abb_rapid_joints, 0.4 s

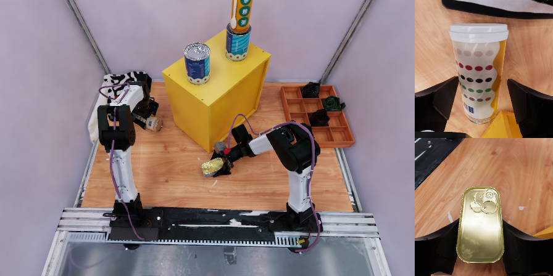R joints 33 116 50 6 -73 -60, 214 12 25, -39 88 -26, 92 40 0, 56. L joints 0 129 103 -55 -19 -66, 460 330 41, 15 31 -94, 93 -38 3, 83. Camera -176 7 939, 51 3 -86, 2 -100 -2
T_ROB_R: MoveAbsJ [32.8,116.4,50.0,5.8,-72.7,-59.5], vmax, fine, tool0;
T_ROB_R: g_MoveTo 55.9;
T_ROB_L: MoveAbsJ [-0.1,129.0,103.4,-54.8,-18.6,-66.3], vmax, fine, tool0;
T_ROB_L: g_MoveTo 83.2;

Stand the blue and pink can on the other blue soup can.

T_ROB_R: MoveAbsJ [32.7,114.7,51.1,3.4,-73.7,-59.9], vmax, fine, tool0;
T_ROB_R: g_MoveTo 34.6;
T_ROB_L: MoveAbsJ [0.0,130.5,102.2,-53.7,-18.3,-66.3], vmax, fine, tool0;
T_ROB_L: g_MoveTo 47.3;
